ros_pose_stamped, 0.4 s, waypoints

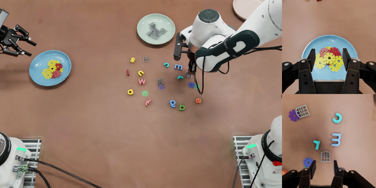R 383 -252 62, 0 0 -100, 98 -19 0, 44. L 429 456 163, -17 -77 -62, -98 22 0, 53. Camera -214 -5 1083, 42 -1 -91, -2 -100 0
right_pose: {position: {x: 0.3829, y: -0.2515, z: 0.0616}, orientation: {x: 0.772, y: 0.635, z: 0.002, w: 0.001}}
right_gripper: {position: 0.0439}
left_pose: {position: {x: 0.4288, y: 0.4559, z: 0.1629}, orientation: {x: 0.563, y: -0.701, z: 0.273, w: 0.343}}
left_gripper: {position: 0.0528}

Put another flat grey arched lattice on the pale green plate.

right_pose: {position: {x: 0.3831, y: -0.2481, z: 0.0122}, orientation: {x: 0.773, y: 0.635, z: 0.002, w: 0.002}}
right_gripper: {position: 0.0440}
left_pose: {position: {x: 0.4288, y: 0.4558, z: 0.1629}, orientation: {x: 0.563, y: -0.701, z: 0.273, w: 0.343}}
left_gripper: {position: 0.0531}
